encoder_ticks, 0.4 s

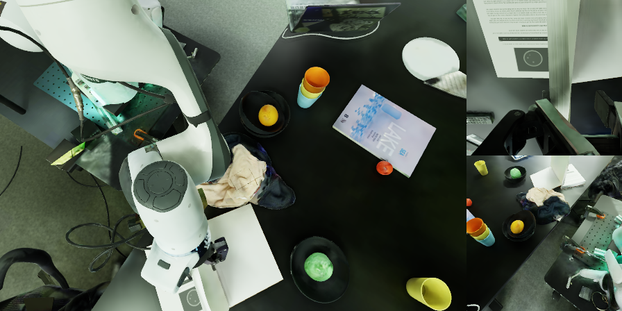R joints 12 23 -36 -131 10 171 7, 554 -288 201, 28 -30 -91, 61 79 -8, 52. Camera 577 -191 835, -16 25 -95, 84 54 0
2184,2313,1635,561,2163,3997,2124,52

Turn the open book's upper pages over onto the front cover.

2412,2494,1485,641,2112,3947,2287,64
